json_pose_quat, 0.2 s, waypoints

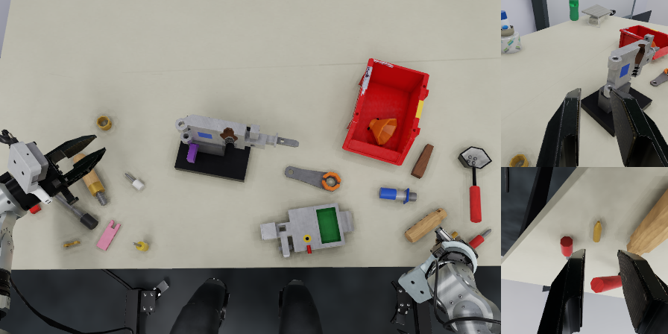R 232 -348 46, 35 -34 -87, 70 71 0, 25. L 321 247 183, 69 -71 -12, -72 -70 0, 22. Camera 137 -6 823, 26 2 -97, 8 -100 0
{"right": {"position": [0.232, -0.348, 0.046], "rotation": [0.237, 0.365, 0.895, -0.095], "gripper": 0.025}, "left": {"position": [0.321, 0.247, 0.183], "rotation": [0.258, 0.689, -0.292, 0.611], "gripper": 0.022}}

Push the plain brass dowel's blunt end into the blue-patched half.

{"right": {"position": [0.233, -0.351, 0.040], "rotation": [0.236, 0.368, 0.894, -0.097]}, "left": {"position": [0.321, 0.247, 0.182], "gripper": 0.023}}
